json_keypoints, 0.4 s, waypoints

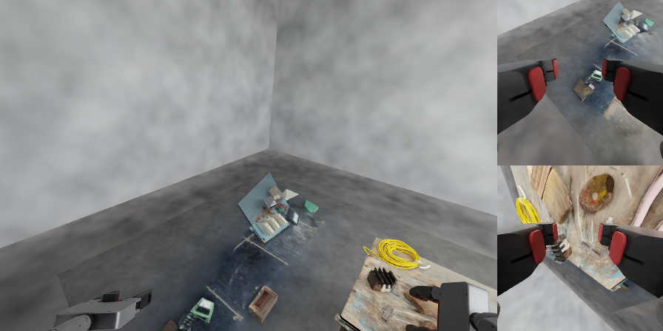R 611 -618 55, 58 -15 -80, -70 41 -58, 106. L 702 437 -8, 74 4 -67, 2 -100 -3, 106. Base. Camera 121 1 824, 92 -2 -40, 0 -100 3
{"right": {"points": [541.4, -600.4, 151.4, 655.1, -643.6, 91.8, 566.7, -592.0, 18.5]}, "left": {"points": [613.5, 432.7, 72.6, 703.6, 374.5, -10.2, 700.6, 500.4, -6.2]}, "base": [0.0, 0.0, 0.000]}

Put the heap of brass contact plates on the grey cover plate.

{"right": {"points": [549.0, -594.3, 151.0, 668.8, -614.7, 91.2, 572.5, -580.8, 18.3]}, "left": {"points": [613.6, 432.4, 72.7, 703.6, 374.1, -10.1, 700.7, 500.0, -6.0]}}
